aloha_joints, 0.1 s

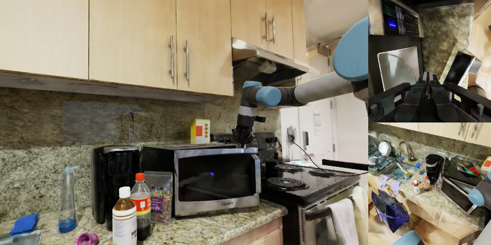R joints -231 -84 86 -107 -84 70, 498 -368 214, 24 -14 -96, -83 48 -27, 1. Camera 308 526 296, 48 -88 5, -88 -48 -2
[-4.035, -1.460, 1.497, -1.866, -1.473, 1.214, 0.01]

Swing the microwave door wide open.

[-4.031, -1.685, 1.718, -1.865, -1.475, 1.220, 0.00]
